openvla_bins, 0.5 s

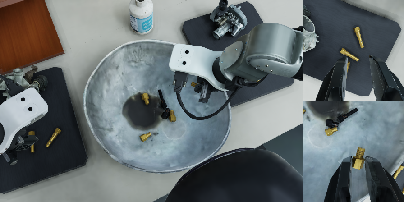R 94 -29 640, -29 18 94, 25 -93 26, 15. L -221 60 601, 18 10 98, 63 76 -19, 25. Camera 690, 0 -37 -93

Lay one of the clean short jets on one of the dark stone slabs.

128 128 128 129 128 129 0 137 124 123 126 129 128 81
